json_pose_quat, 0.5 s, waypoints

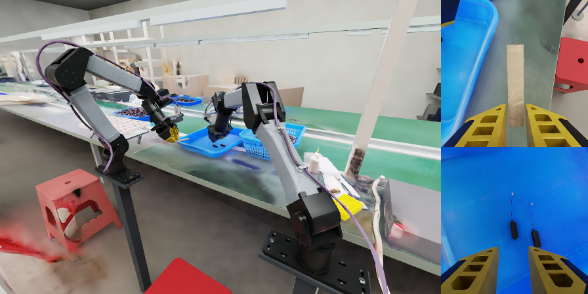R 386 134 61, 34 44 -83, 91 -38 17, 28. L 209 236 98, 14 -58 -80, -97 -25 1, 15. Camera -337 -324 397, 78 47 -40, 52 -86 0
{"right": {"position": [0.386, 0.134, 0.061], "rotation": [0.086, -0.785, -0.549, -0.274], "gripper": 0.028}, "left": {"position": [0.209, 0.236, 0.098], "rotation": [0.197, 0.749, -0.581, 0.248], "gripper": 0.015}}

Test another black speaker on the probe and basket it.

{"right": {"position": [0.400, 0.150, 0.040], "rotation": [0.085, -0.785, -0.548, -0.276], "gripper": 0.029}, "left": {"position": [0.210, 0.237, 0.099], "rotation": [0.199, 0.746, -0.584, 0.250], "gripper": 0.000}}
